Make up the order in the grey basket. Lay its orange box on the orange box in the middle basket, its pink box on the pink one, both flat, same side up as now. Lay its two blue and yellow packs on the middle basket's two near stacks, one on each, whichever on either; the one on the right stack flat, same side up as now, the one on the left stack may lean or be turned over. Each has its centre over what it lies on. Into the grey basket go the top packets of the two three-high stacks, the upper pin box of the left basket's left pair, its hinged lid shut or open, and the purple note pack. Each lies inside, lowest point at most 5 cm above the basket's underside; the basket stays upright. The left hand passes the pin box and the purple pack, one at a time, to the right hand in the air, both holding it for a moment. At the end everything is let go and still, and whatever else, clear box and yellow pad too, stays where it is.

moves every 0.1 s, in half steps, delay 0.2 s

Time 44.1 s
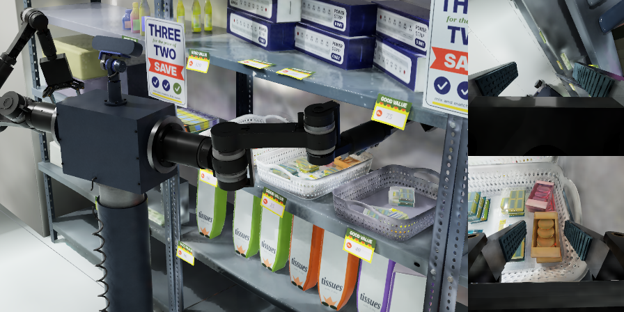C522 R595698756456569558580502559060 L346687847515596525597481514086 E500524

R510478386518522506500
R514482372516538504500
R511490367511548507519
R514498365507556512519
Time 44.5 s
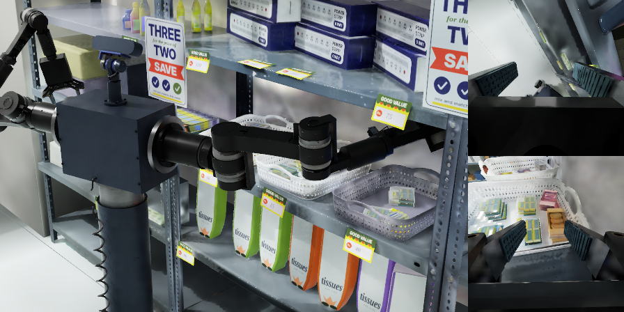C522 R597692734462556573588499547060 L346687847515596526597481514086 E500524

R515504367503558510514
R516510369498556508500
R515514390492542502500
R512518413486530497500
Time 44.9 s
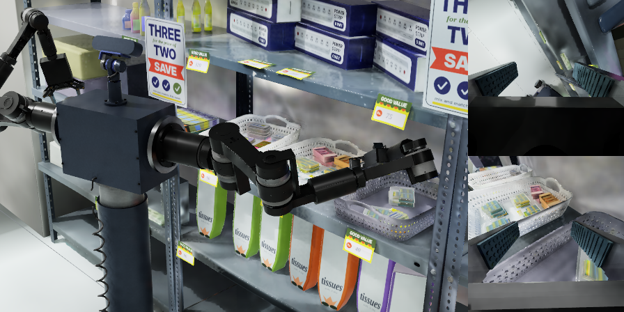C522 R600693704492553584600506505077 L346687847515596525597481514086 E500525

R510522428482526494500
R512524436480526494500
R512530439475526497500
R510536440469528500500
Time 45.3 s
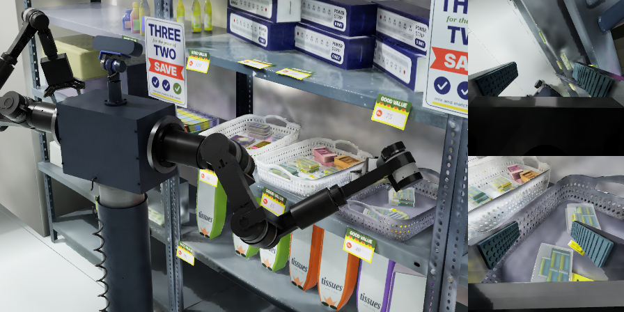C522 R601699687511565575599503483077 L347687847515596525597481514086 E500524

R507532463477518500500
R507528484484508501500
R503518493491502501500
R499504498
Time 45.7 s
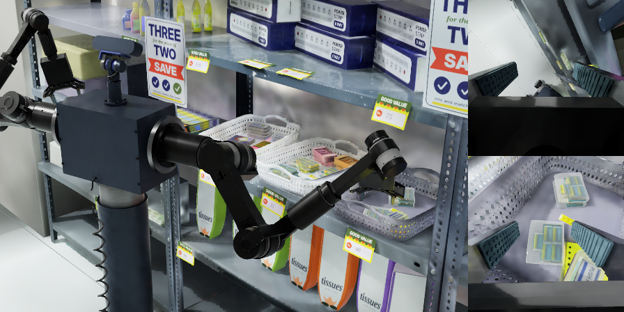C522 R603705679520577560595500469077 L346687847515596525597481514086 E500524

hold
hold
R504510502498502501500
R505518504
R502520503497500502500
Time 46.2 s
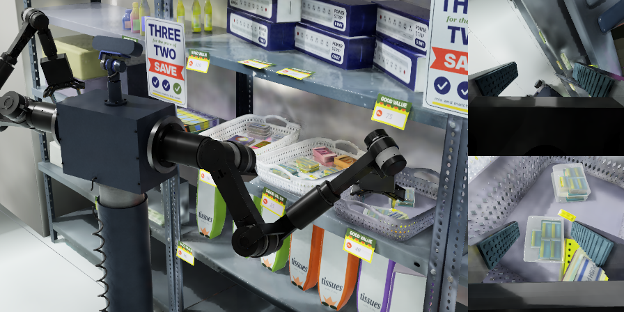C522 R603706679520578559595499469077 L346687847515596525597481514086 E500524

R502518503
R502516503496500500500
R499514503
R498508501498500501475
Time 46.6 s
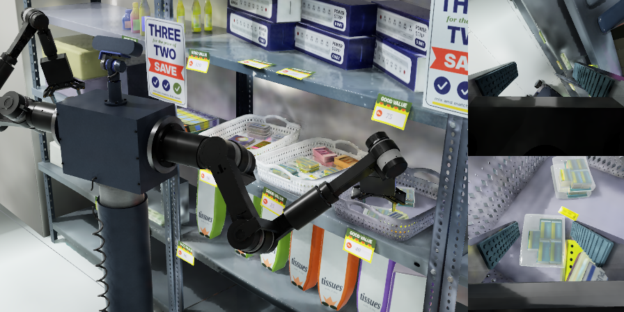C522 R604710680519579558595499469077 L346687847515596525597481514086 E500524

R500502500500500500475
R500500500500500500482
R500500500500500500490
R501500502500500500490
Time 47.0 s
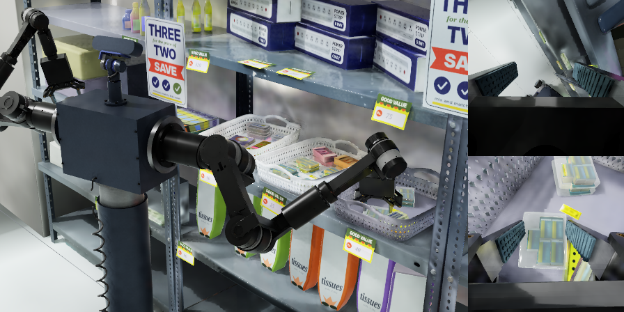C522 R604712680519580557595499469063 L346687847515596525597481514086 E500524

R501500502500500500490
hold
hold
R500488496502500499490
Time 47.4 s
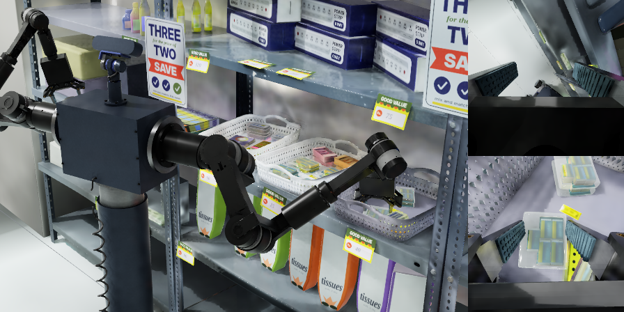C522 R604712680519580557595499469063 L346687847515596525597481514086 E500524

R499476494504500500490
R488462507513494499490
R478452518520490497490
R466442537528478497490
R456434555533466496490
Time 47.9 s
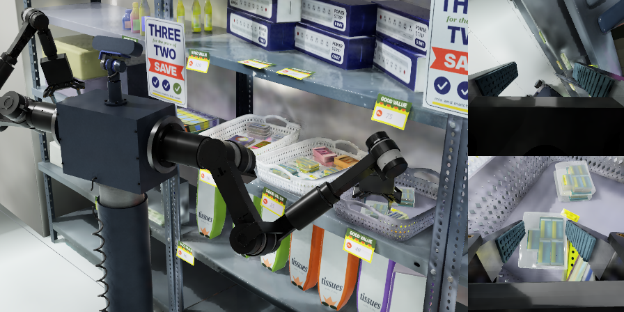C522 R602706680517576562596501472063 L346687847515596525597481514086 E500524

R451434561533462496490
R448438560533460496490
R446450557529462498490
R442460554523466500490
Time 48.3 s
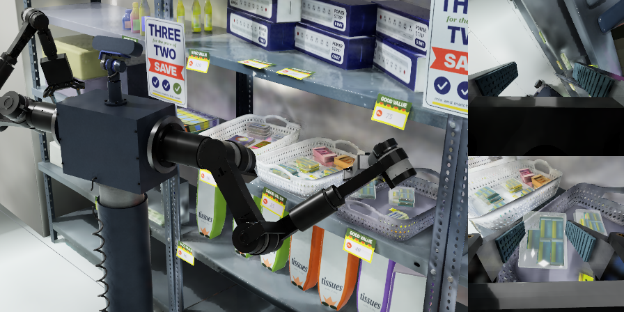C522 R591690694498555583600501502063 L346687847515596525597481514086 E500524

R432470561518466503490
R422478569514462503490
R412492575507454500490
R408500580501450494490
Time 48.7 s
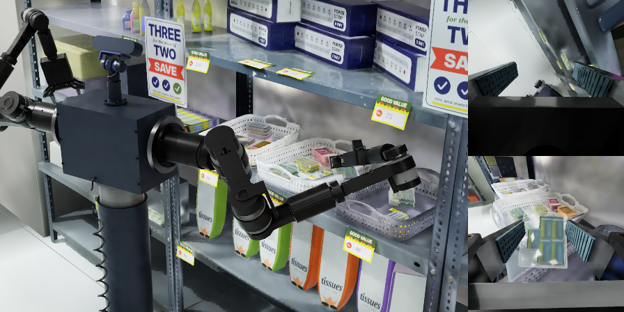C522 R576682707475541587596497529063 L346687847515596525597481514086 E500525

R417524572488452488490
R429542560480452482490
R452562537470464481490
R473576517462478481490
